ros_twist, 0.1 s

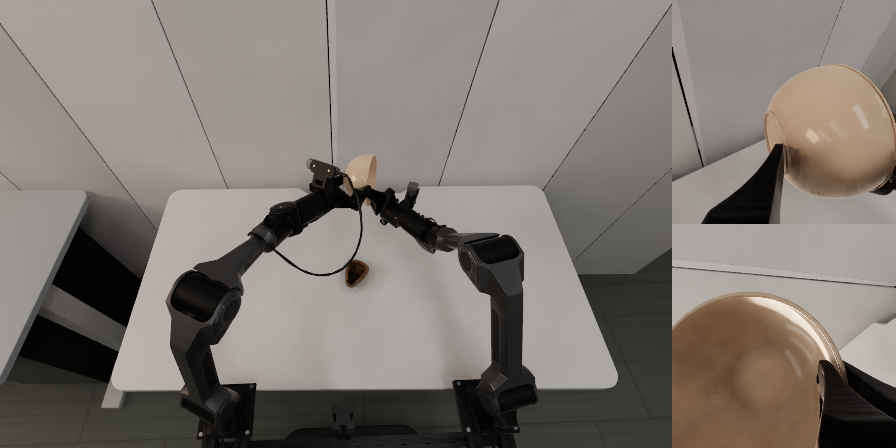R 518 -60 212, 73 69 3, 5 -1 -100, 5. L 476 -14 299, 66 -68 -33, -62 -73 28, 82. Camera -95 30 996, 55 0 -84, -2 -100 -2

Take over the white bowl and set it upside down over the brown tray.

right_twist: {linear: {x: 0.002, y: 0.000, z: 0.004}, angular: {x: 0.00, y: 0.00, z: 0.00}}
right_gripper: {position: 0.036}
left_twist: {linear: {x: -0.001, y: 0.000, z: -0.010}, angular: {x: 0.00, y: 0.00, z: 0.00}}
left_gripper: {position: 0.040}
